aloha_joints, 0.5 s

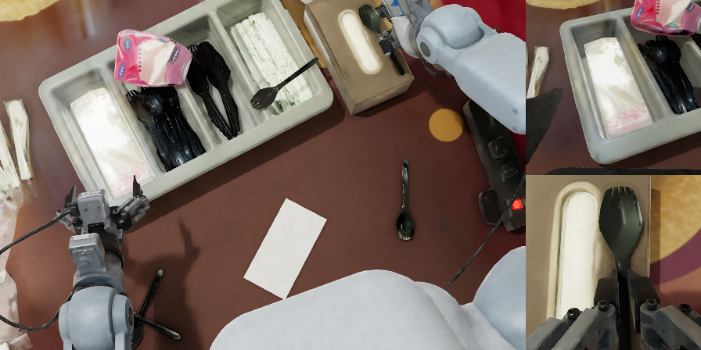R joints -26 41 -35 64 69 -33 3, 552 -384 88, 42 7 -91, 17 -99 0, 9. L joints 92 -70 -25 -115 -18 29 -4, 420 200 226, 79 -15 -59, -17 -98 2, 101. Camera 96 30 1449, 19 -7 -98, -34 -94 0
[1.603, -1.213, -0.433, -2.010, -0.310, 0.498, -0.065, 1.00, -0.458, 0.708, -0.608, 1.114, 1.211, -0.581, 0.046, 0.09]

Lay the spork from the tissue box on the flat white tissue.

[1.623, -0.947, -0.464, -1.930, -0.350, 0.414, 0.258, 0.79, -0.476, 0.621, -0.597, 1.280, 1.248, -0.615, 0.099, 0.00]
